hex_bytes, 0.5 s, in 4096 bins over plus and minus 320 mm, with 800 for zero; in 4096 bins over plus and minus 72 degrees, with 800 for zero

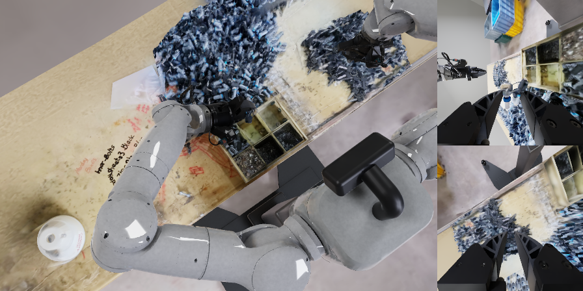R 399 994 495, 0 100 0, -100 0 -8, 16. L 82 971 320, 77 56 32, -47 83 -30, 39. Camera 1176, -1 98 22, 100 1 0

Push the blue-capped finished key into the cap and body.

800800800800800800CEF78D8DFA5B4A392FA7CFFF
